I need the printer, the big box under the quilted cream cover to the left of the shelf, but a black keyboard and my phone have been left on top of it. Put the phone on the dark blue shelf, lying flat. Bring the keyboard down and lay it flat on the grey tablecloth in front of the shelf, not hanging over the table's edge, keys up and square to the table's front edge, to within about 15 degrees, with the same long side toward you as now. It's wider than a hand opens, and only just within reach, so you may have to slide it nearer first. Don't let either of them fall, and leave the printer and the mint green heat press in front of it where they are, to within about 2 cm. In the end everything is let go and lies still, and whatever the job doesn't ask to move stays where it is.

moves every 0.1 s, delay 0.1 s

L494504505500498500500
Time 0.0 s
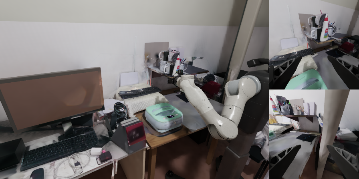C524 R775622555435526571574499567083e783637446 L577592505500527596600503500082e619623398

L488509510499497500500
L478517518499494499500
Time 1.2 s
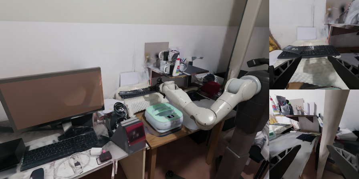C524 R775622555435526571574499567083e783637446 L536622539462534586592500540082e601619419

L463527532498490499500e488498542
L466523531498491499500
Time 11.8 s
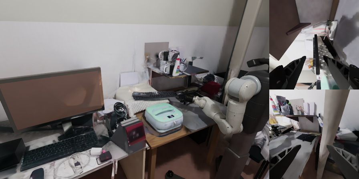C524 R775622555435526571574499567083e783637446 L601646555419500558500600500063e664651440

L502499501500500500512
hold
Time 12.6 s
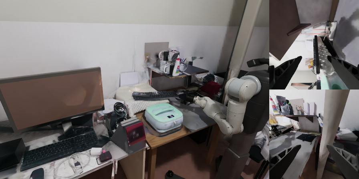C524 R775622555435526571574499567083e783637446 L605646554419500558500600500081e667651438

Re500500500 L514496491503503498500e517497486
L513496487505502498500
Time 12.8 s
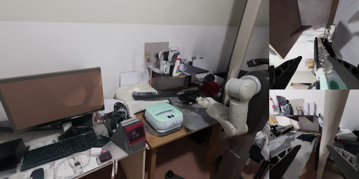C524 R775622555435526571574499567083e783637446 L608645552420500561501600502081e670651436

L519487490512508495500
L523481493517512492500
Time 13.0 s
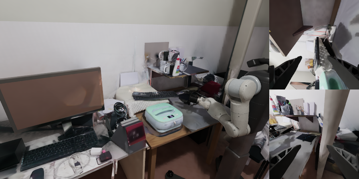C524 R775622555435526571574499567083e783637446 L611644550422498563504600508081e671650432

L518475493520513491500
L518475494521514489500
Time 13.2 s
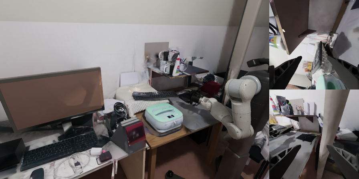C524 R775622555435526571574499567083e783637446 L617638549430493571514596524081e672649426

L508477492521512488500
L498479492520510487500
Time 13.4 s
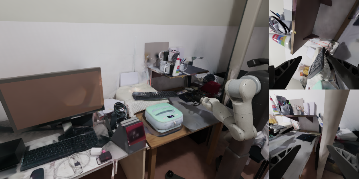C524 R775622555435526571574499567083e783637446 L620634548436488576523591534081e673648423

L483486492516506486500
L473489492514504484500
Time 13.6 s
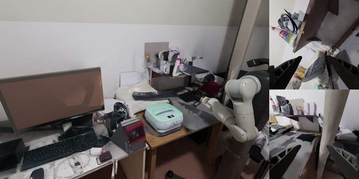C524 R775622555435526571574499567083e783637446 L619631547439484578535583544081e673648421

L459492492513502481500
L449494491513500478500
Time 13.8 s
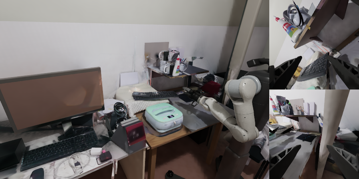C524 R775622555435526571574499567083e783637446 L610630546440486578550569551081e673648421

L443493490514499476500
L443493491514500476500
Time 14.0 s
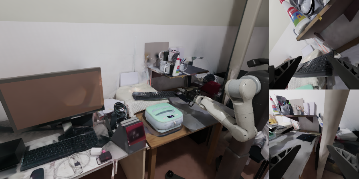C524 R775622555435526571574499567083e783637446 L599629544437490577562553558081e673649425

L442492491514500476500
L442492490514500476500
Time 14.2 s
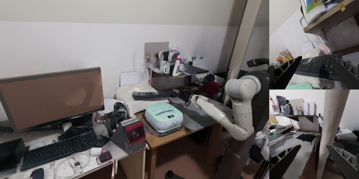C524 R775622555435526571574499567083e783637446 L590628543436493577569540561081e673649429

L442493490514500476500
L442495491513500476500
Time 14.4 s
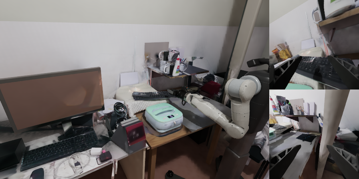C524 R775622555435526571574499567083e783637446 L579627541436496577575520563081e670650435

L445497493511496477500
L447499494508492477500
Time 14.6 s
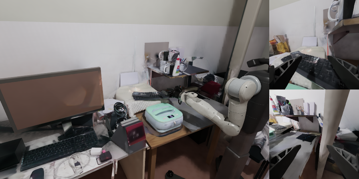C524 R775622555435526571574499567083e783637446 L567626540435501576576500565081e666651443

L461505500501487482500
L471508503495482487500e492491540
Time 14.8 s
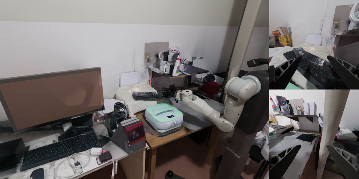C524 R775622555435526571574499567083e783637446 L557627539430509571570486570081e663650452

L486512509491481490500
L493512510488481494500
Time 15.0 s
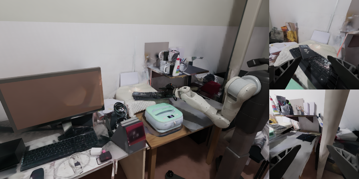C524 R775622555435526571574499567083e783637446 L552629539422519560558485580081e662648461

L498512512487482495500
L499512511487483495500
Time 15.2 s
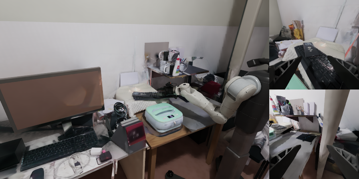C524 R775622555435526571574499567083e783637446 L550632540415527546545491589081e663645469

L500509510491488496500
L500507508494493497500e494492513
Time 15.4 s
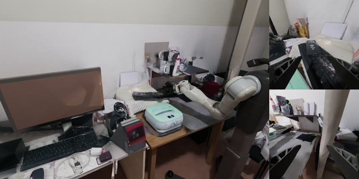C524 R775622555435526571574499567083e783637446 L550634542412533533534497594081e663641476

L499504502497496499500e494498503
hold
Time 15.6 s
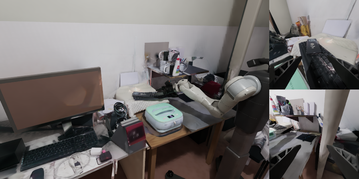C524 R775622555435526571574499567083e783637446 L550635543411536527529500596081e662640478

hold
hold
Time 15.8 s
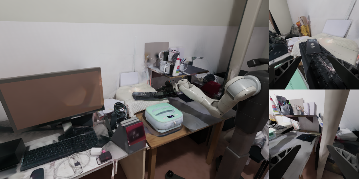C524 R775622555435526571574499567083e783637446 L550635543411536527529500596081e662640479

hold
L495506501500498499500
L489511503499496497500
L483516505499495496500
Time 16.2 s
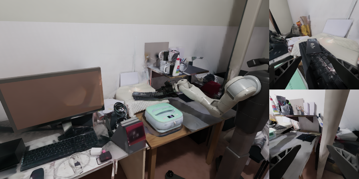C524 R775622555435526571574499567083e783637446 L549636544410537526528500596081e661639480

L479517506499494496500
L480514505499496496500e479493508
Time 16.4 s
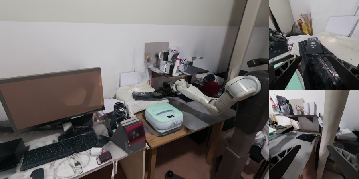C524 R775622555435526571574499567083e783637446 L544640545410540521522500597081e657636483

L482508505e479496503
L482503503
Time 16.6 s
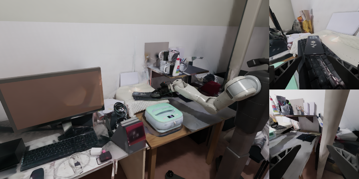C524 R775622555435526571574499567083e783637446 L540642546411541519521500598081e654635484

L484503503
L483502502
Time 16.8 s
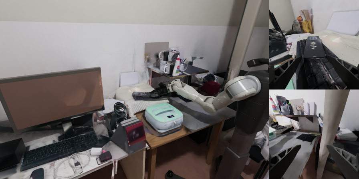C524 R775622555435526571574499567083e783637446 L537642547411541519521500598081e650634485

L484503503
L485502503
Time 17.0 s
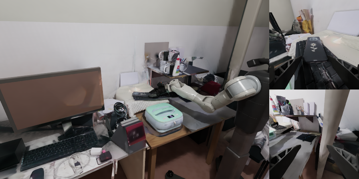C524 R775622555435526571574499567083e783637446 L533642548411541519521500598081e648633485

L487503502
L492501501
